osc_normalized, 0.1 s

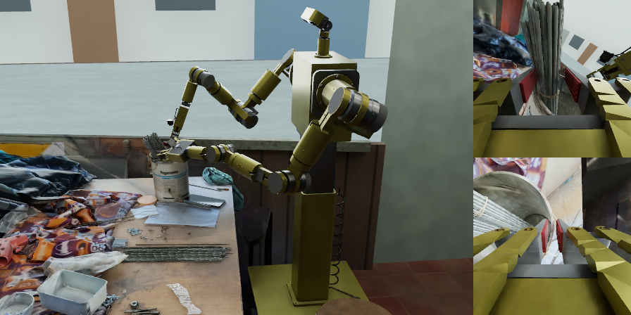R 592 -298 211, 34 -2 -94, -9 -100 -1, 12. L 627 -144 252, 57 -80 -18, -67 -58 46, 45. Camera 520 1838 926, -10 -93 -34, -99 10 0

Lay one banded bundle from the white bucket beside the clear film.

[0.003, 0.001, -0.005, 0.000, 0.000, 0.000, 0.65, 0.003, -0.001, 0.001, 0.000, 0.000, 0.000, -0.11]
